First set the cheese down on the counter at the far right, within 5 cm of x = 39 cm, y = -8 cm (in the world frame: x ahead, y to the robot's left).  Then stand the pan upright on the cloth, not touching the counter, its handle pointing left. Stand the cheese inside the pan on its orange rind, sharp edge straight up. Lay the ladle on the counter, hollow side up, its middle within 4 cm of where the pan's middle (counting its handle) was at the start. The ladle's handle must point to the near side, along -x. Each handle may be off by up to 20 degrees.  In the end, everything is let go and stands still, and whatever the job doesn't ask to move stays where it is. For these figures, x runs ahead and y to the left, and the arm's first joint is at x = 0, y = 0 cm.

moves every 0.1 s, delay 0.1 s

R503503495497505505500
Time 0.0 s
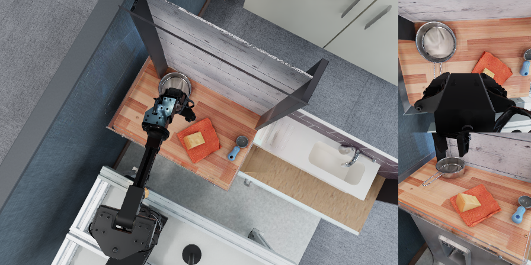C585 R489696278508600503415506552050

R507506491494511509500
R512508488492514510500
R515511486492514511500
R515511485492514511500
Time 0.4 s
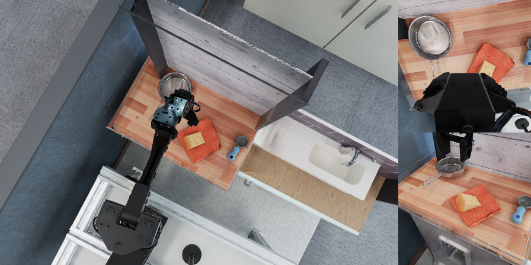C585 R491697275496600494421501561050

R516511484492514511500
R516512483492515511500
R515512484492514511500
R513512484492514511500
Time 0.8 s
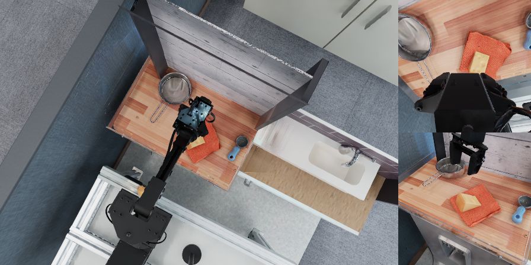C585 R496701268478596484434497575050

R512511486493513510500
R509508491495509506500
R507507493496508505500
R505507494495509507500
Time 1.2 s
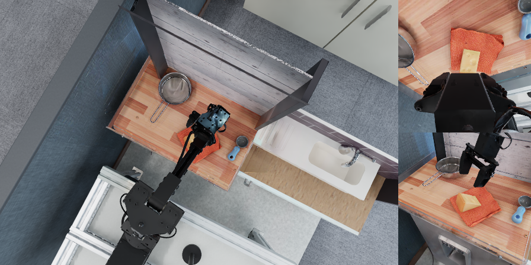C585 R499705264464591479445497583050

R505507494495509506500
R505506495497507504500
R502505497497506504500
R501506497496508505500
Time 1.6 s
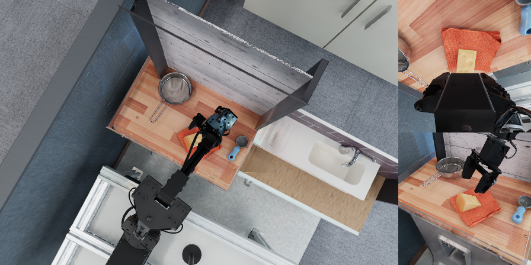C585 R500707262456587478451498587050

R502508497496508505500
R502507497496507505500
R502504498498505503500
R502502499499503501500
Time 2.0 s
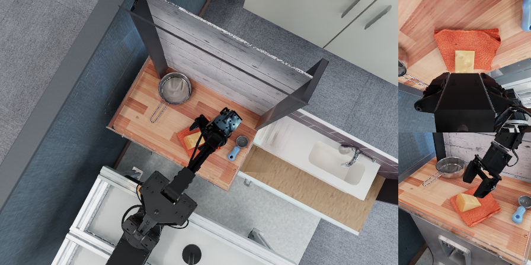C585 R500710262448582477458500591050

hold
hold
R491509497
R481518494500503500500
R485521495
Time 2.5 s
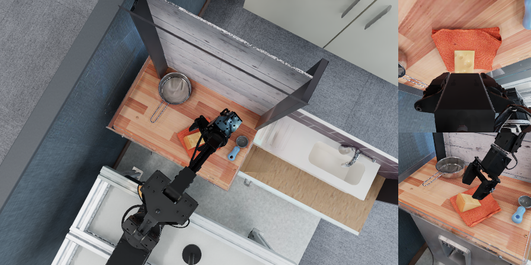C585 R499712261446581477460500592050

R493520498
R498516500
R498514499
R499508500500501499478
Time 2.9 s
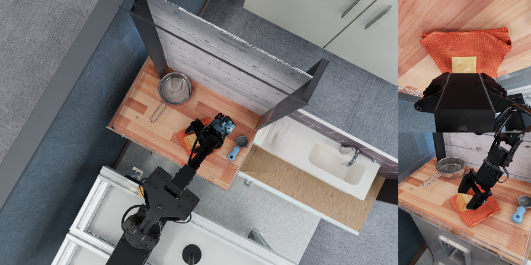C585 R496718260446581478462500593050

R499504499500501499478
R499502500501500499487
R499503500501500499492
R499502499500501499492
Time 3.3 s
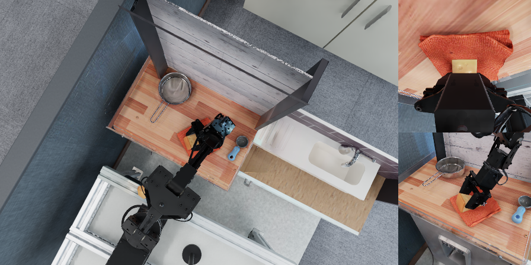C585 R496719260446581478462501593036

R500502500500500499492
R499496500
R499489500
R501480501
R503474501
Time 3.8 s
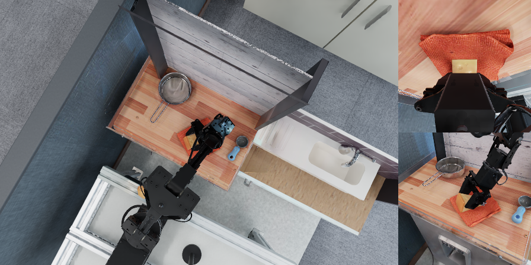C585 R496718260446581478462500593036

R503482501
R504492502
R502497500
R502497500
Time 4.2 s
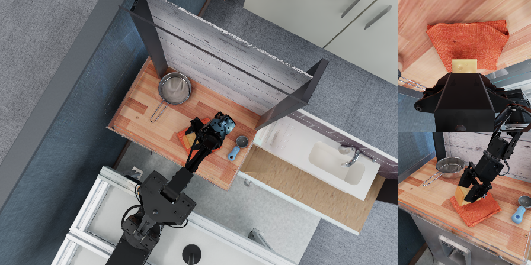C585 R496713260446582478462500592036

R501497499
R501497499
R501498500
hold
hold
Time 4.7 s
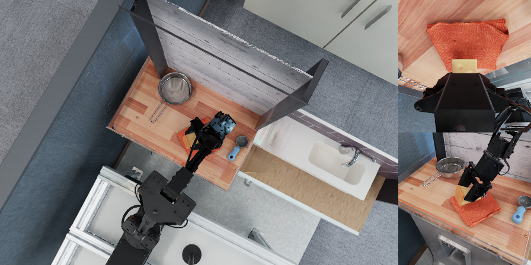C585 R496713260446581478462500593036

hold
R501497500506500495490
R502496501512501489490
R502496501514501486490
R502496501514500486490
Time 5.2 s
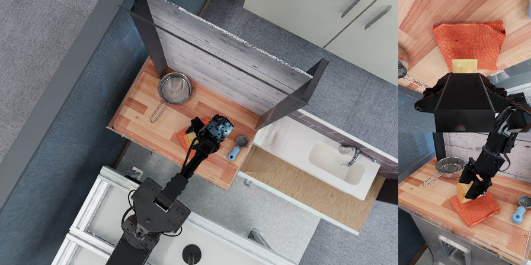C585 R497711261454588487464495593036

R503497501514499486490
R504498501514499486490
R505498502513499485490
R505499501513499485490
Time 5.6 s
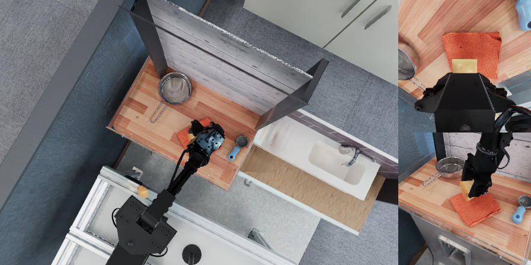C585 R499710262473596506463484592036

R506499502513498485490
R507500502512498485490
R508500503512499485490
R508502503511499485490
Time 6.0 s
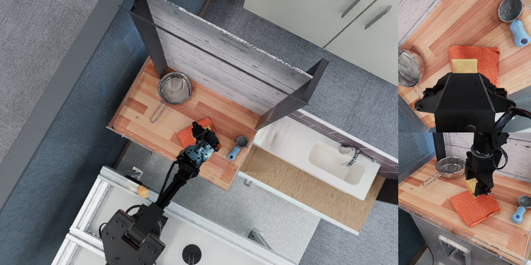C585 R503710263497597525457476587036

R510502505511499484490
R510503506510498484490
R512503507509498483490
R513504507509498483490
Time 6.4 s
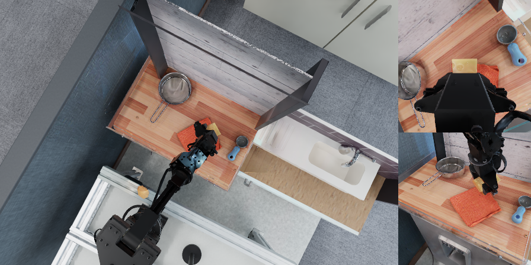C585 R508710266516591539451473583036

R513506508509498483490
R514508508508499484490
R513510509506499484490
R513511509506499484490
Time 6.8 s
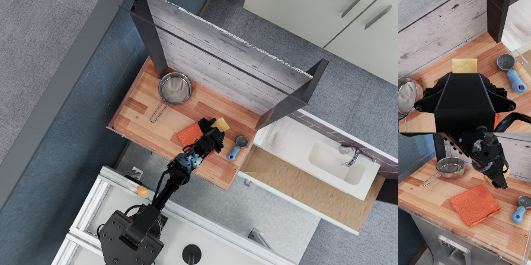C585 R515709270538576552443476578036

R513512509506499483490
R513512509505498483490
R511513508504497482490
R510513507504498482490
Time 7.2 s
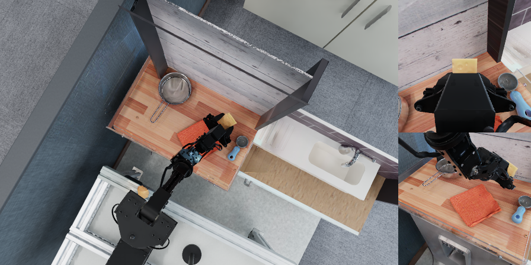C585 R522712275556558559438482576036

R504510504501498490490
R502510503501498490490
R505506506504498484490
R503507504502499489490
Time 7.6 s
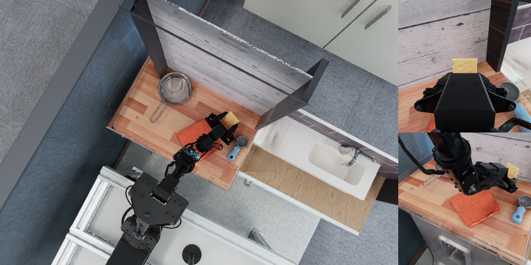C585 R525715276565543563434491574036

R500510501501499493490
R500507502502499491490
R500510501501499492490
R500510500500499495490
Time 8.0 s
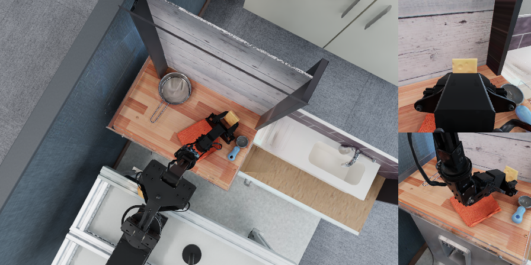C585 R526718277569533565433497574036

R499509500
R499507500
R499503500500499499515
R499501500500499499515
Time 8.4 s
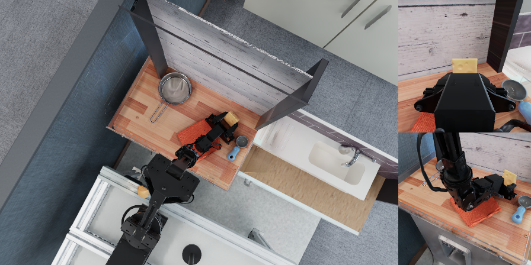C585 R526721277569531565432498574038

R499502500499500499511
hold
hold
hold
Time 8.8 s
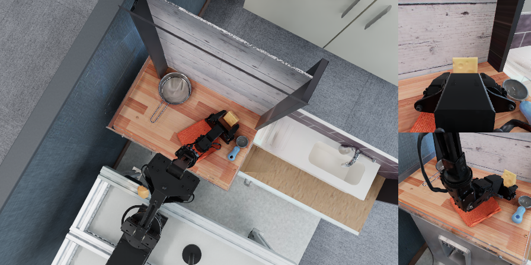C585 R525721277569532565432498573049

hold
hold
hold
hold
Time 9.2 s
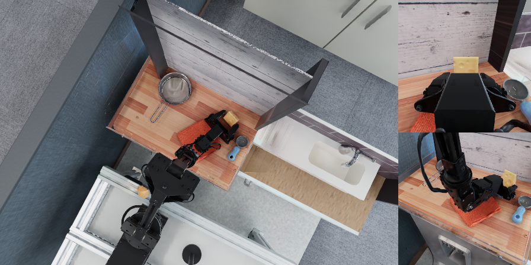C585 R525721278569531565431499573049

hold
R496489496
R491478492
R487476489498499505500
R487477489496499510500
R487482495495498514500
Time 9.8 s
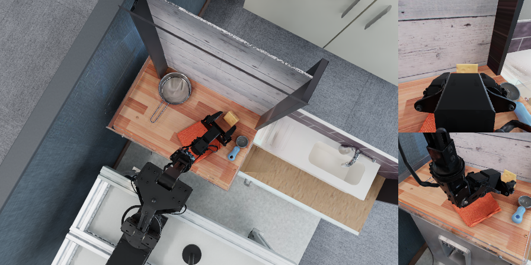C585 R522715275567535565431498572049

R487487502494497516500
R485491507493495516500
R483492510493494516500
R483492513492493515500
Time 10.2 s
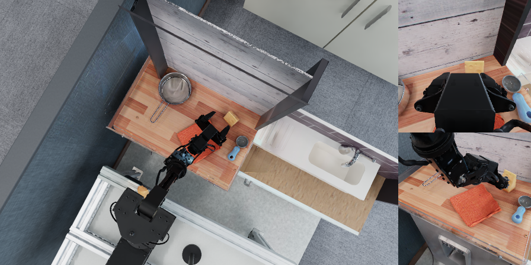C585 R516712275553557563428491569049

R481493515491492514500
R482494516490493513500
R481496516489493513500
R482498516489493513500
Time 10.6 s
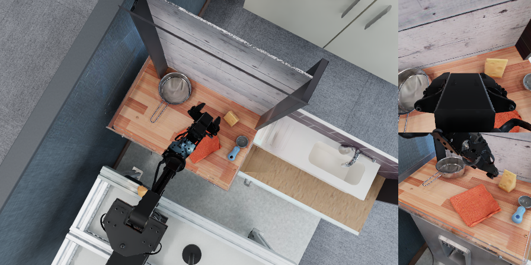C585 R508710281533575558424485563049

R483500515488493512500
R484502514486493511479
R484503513485493511479
R486505511485494511488
